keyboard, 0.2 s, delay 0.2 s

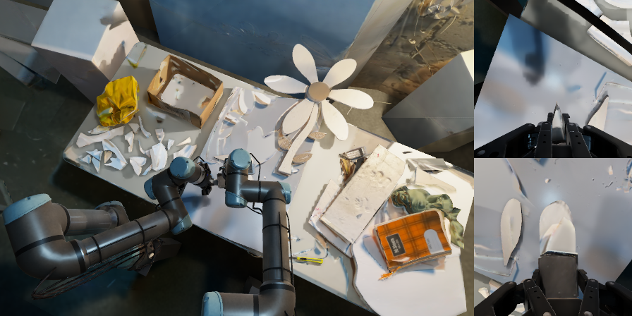R -38 1304 242, -18 98 -6, 10 -4 -99, 63. L -103 1307 234, 26 97 1, -6 0 100, 18. Camera 1481, 1 97 25, 100 -1 0

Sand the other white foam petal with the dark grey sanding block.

R> d34 f10 w3 j1 x40 L> x18
